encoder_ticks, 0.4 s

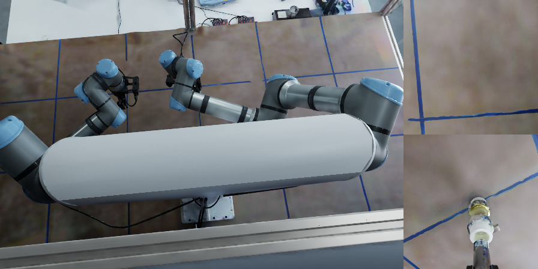R joints 33 -17 63 -127 112 -5, 455 -8 151, -24 -41 -88, 86 -52 0, 24. L joints -50 -107 -114 -83 -122 43, 465 354 189, 0 0 -100, -100 8 0, 75. Camera -161 26 1499, 30 -2 -95, -10 -99 -1
2419,1856,2762,605,3325,1992,24,1477,826,746,1104,655,2540,75

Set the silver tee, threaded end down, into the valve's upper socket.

2419,1859,2750,614,3326,1992,0,1477,826,746,1104,655,2540,75
